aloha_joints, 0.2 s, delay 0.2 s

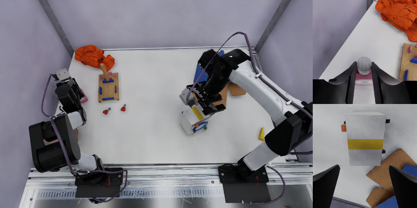R joints 29 93 91 -87 -19 -87, 241 -142 187, -14 31 -94, 90 45 2, 84. L joints 19 85 30 42 -6 0, 385 455 133, 89 41 -22, 42 -91 0, 25. Camera -137 47 855, 50 1 -86, -1 -100 -2
[0.337, 1.477, 0.518, 0.732, -0.097, -0.006, 0.30, 0.509, 1.624, 1.595, -1.521, -0.339, -1.519, 1.00]

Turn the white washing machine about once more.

[0.339, 1.475, 0.517, 0.724, -0.096, -0.013, 0.54, 0.498, 1.625, 1.490, -1.388, -0.333, -1.528, 1.00]
